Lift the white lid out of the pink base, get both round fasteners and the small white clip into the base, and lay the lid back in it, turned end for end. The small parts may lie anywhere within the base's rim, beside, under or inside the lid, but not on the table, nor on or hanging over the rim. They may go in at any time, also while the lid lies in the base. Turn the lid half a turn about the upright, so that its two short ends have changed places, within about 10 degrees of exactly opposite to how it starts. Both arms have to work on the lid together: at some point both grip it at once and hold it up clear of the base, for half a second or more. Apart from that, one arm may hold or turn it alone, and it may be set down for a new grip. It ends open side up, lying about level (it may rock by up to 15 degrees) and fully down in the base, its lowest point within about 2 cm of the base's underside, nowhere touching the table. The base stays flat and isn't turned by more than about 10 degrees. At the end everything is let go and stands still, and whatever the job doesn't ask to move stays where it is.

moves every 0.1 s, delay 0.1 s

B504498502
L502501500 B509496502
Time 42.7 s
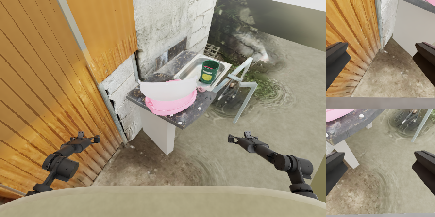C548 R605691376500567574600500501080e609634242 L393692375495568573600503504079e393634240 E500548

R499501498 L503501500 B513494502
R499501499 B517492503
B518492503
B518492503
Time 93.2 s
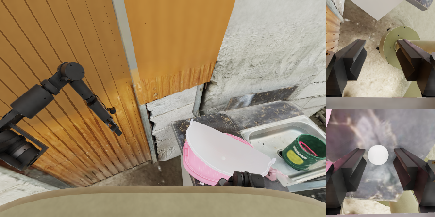C548 R574755300499600499537499407038e577638238 L443664357536592486550468420041e382596307 E500548

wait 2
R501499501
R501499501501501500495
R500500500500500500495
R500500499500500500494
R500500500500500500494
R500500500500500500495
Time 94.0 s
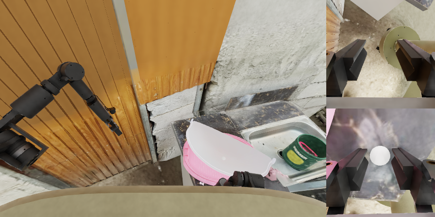C548 R574755301499600500537500407031e577638238 L443664357536592486550468420041e382596307 E500548

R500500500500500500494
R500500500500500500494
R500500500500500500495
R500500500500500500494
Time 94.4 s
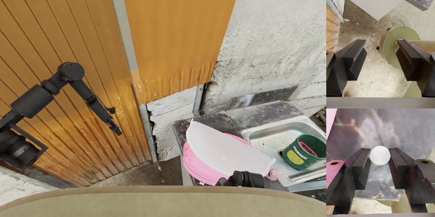C548 R574754301499600500537500407024e577638238 L443664357536592486550468420041e382596307 E500548

R501501497500500500494
R501499499500500500495
R500499500500500500495
R500488500500500500507
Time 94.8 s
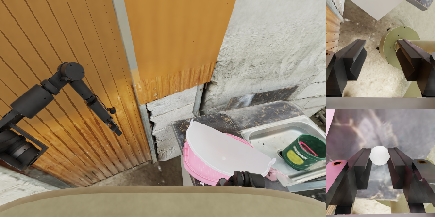C548 R574754301499600500537500407022e577638237 L443664357536592486550468420041e382596307 E500548

R500477500
R498463502501499500500
R497453505501498499500e505501489
R489456517501491498500e506501505
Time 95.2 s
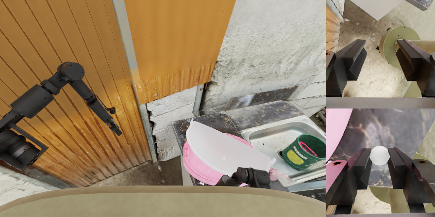C548 R573740302500600500538500407022e576638235 L443664357536592486550468420041e382596307 E500548

R484462529502485497500
R489479521502491498500
R497495505
hold
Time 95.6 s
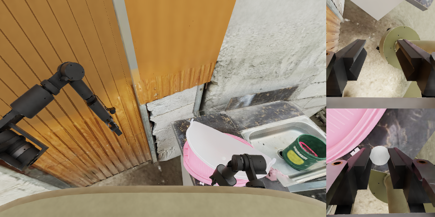C548 R569730310502600502550501413022e576637238 L443664357536592486550468420041e382596307 E500548

hold
hold
R501502505501499500500e498499502
R501507517502496498500e491497511
R499512529502492496500e483494522
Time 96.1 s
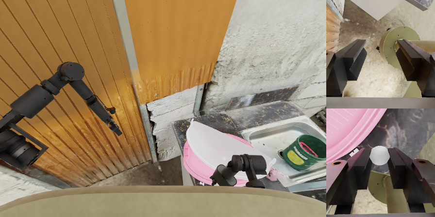C548 R572730310503600503552501415022e578636239 L445663356536592486550468420041e384594305 E500548

R493514538503487496500e476489531
R485514541503483496500e473485534
R476511540503481496500e473482534
R469507535503480497500e475482530
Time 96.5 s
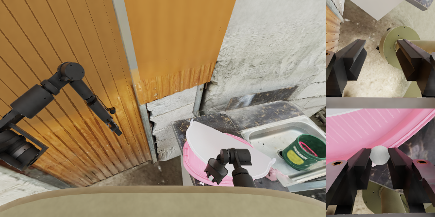C548 R566737326509599507569499428022e566632251 L443664357536592486550468420041e382596307 E500548

R470503527503483499500e481484523
R478500517502490500500e488489514
R491499507501497500500e496495506
R499500501
